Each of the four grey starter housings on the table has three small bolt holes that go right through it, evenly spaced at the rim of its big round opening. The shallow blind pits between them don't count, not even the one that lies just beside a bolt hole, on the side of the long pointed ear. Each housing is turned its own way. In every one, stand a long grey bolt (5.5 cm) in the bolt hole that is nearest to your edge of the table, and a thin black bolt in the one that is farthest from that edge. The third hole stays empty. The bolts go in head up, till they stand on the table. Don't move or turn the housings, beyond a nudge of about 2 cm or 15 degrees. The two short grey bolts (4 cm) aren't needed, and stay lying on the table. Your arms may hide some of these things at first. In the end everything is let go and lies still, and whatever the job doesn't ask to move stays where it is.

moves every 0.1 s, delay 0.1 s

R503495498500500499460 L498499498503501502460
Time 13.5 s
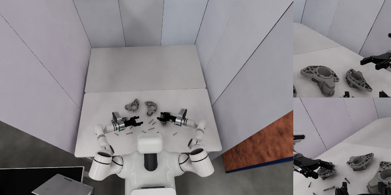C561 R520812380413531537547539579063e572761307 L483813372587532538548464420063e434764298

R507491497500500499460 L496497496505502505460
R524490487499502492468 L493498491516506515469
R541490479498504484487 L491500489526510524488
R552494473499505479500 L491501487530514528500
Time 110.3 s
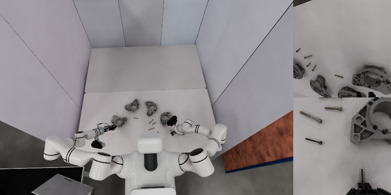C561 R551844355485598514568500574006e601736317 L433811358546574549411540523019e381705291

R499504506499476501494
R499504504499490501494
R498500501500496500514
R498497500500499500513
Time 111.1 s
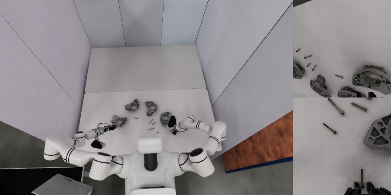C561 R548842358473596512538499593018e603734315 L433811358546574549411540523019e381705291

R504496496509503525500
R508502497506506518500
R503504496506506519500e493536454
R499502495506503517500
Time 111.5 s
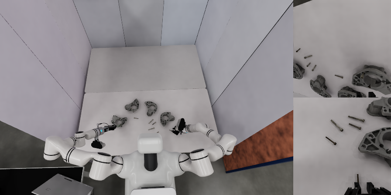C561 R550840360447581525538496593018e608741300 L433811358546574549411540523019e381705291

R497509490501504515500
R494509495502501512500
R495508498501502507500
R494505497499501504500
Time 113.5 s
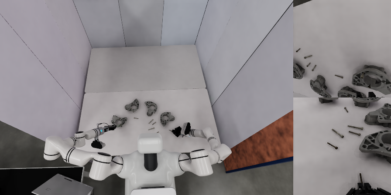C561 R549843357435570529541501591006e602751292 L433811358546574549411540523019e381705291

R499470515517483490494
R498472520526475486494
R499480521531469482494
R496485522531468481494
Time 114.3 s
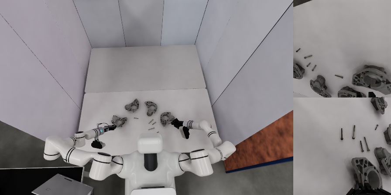C561 R546829371441573534458436564006e606746296 L433811358546574549411540523019e381705291

R494494522529468480494e492506509
R492495520528466480494
R493496520528467480494
R494496522528467479494
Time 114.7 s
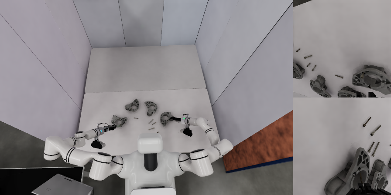C561 R544827381444574539419442494006e603747301 L433811358546574549411540523019e381705291

R493497522527467478494
R493497523527467478494
R493498523526467478494
R494501520520474483494
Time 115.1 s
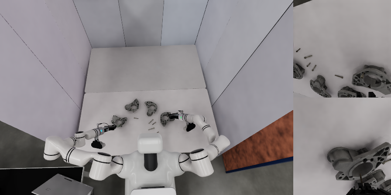C561 R542827388448574542421476443006e600747305 L433811358546574549411540523019e381705291

R494501518516480487494e488505511
R495501511508491494494
R495502503
R498502500
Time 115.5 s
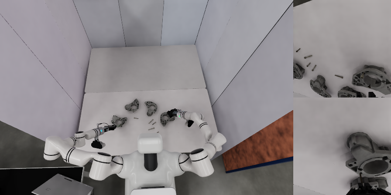C561 R540827394449574544435500424006e596748309 L433811358546574549411540523019e381705291

hold
hold
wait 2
R500500500
R502501500
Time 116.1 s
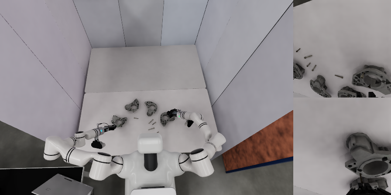C561 R540828394449574544435500424006e596748309 L433811358546574549411540523019e381705291

R502502500
R501503499
R499502499
R499502499
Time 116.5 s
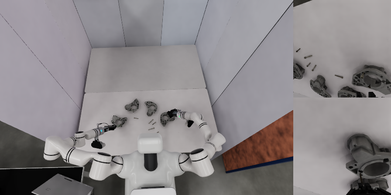C561 R541828394449574544435500424006e596748309 L433811358546574549411540523019e381705291

R500502500
R500502500
R500502500
R500502500
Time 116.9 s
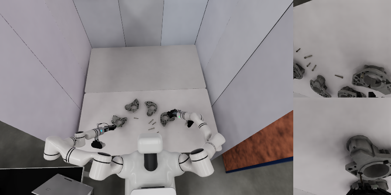C561 R541829394449574544435500424006e595749309 L433811358546574549411540523019e381705291

R501502501
R500502501
hold
R499501500
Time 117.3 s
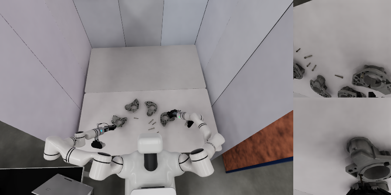C561 R541830394449574544435500424006e595749309 L433811358546574549411540523019e381705291

R500501501
R500501501
R500501501
hold
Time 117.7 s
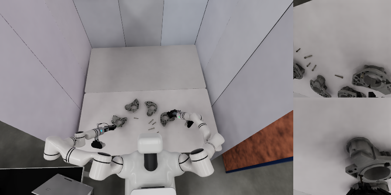C561 R540831394449574544435500424006e594749309 L433811358546574549411540523019e381705291

R500501500
hold
R501501501
hold
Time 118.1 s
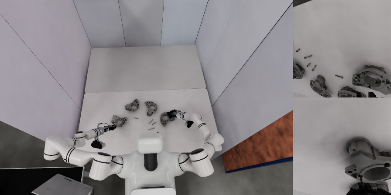C561 R541831394449574544435500424006e594750309 L433811358546574549411540523019e381705291

R500501500
hold
R500501500
R500502500
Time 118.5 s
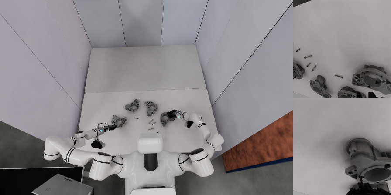C561 R540832394449574544435500424006e594750309 L433811358546574549411540523019e381705291

hold
R500501501
R501503501
R500504501
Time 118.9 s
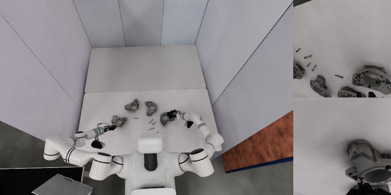C561 R541832394449574544435500424006e593750309 L433811358546574549411540523019e381705291

R499504500
R499503500
R500501501500500500514
R500500501500500500514
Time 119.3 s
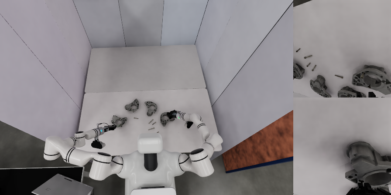C561 R541834394449574544435500424007e592751309 L433811358546574549411540523019e381705291

R500499501500500500512
hold
hold
hold
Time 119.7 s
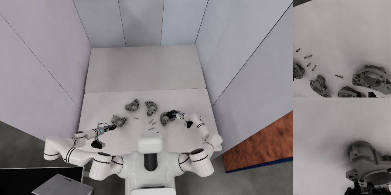C561 R540834394449574544435500424019e593750310 L433811358546574549411540523019e381705291

R499495497499501500500
R498490495497503501500
R493490494491511501500
R492494496490515501500
R484491497489517501500
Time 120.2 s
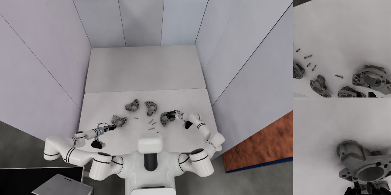C561 R538831391452577542426490434019e595749310 L433811358546574549411540523019e381705291

R490493498490515501500
R483494496489519501500
R488498497490518501500
R476496496487524502500
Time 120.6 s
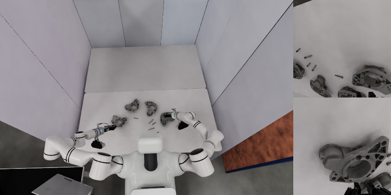C561 R534829390462583540411478460019e593748313 L433811358546574549411540523019e381705291

R473498495482538503500
R461497494482541503500
R460500493485541503500
R461502492487543501500e434503519
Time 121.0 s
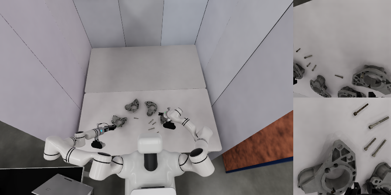C561 R525829388480591535406471521019e577750320 L433811358546574549411540523019e381705291

R462506492490538500500
R463507493493531500500
R476508494496517499500
R485507497499504499500e486491507
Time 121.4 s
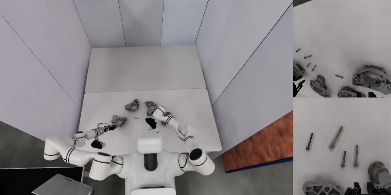C561 R511832385497596528432477570019e555749325 L433811358546574549411540523019e381705291

R495505500e499494506
R499500502
R501499502
hold
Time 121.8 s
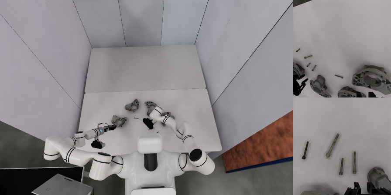C561 R510833385497596528433477570019e552748326 L433811358546574549411540523019e381705291

hold
R499505499
R498509498
R498515498
R498517498
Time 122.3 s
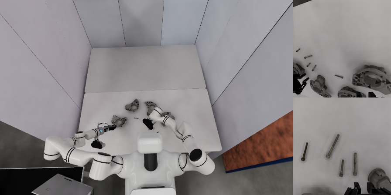C561 R510836384497596528433477570019e551748326 L433811358546574549411540523019e381705291

R498514498e498496503
R498511499e499494505
R500508502
R501506502
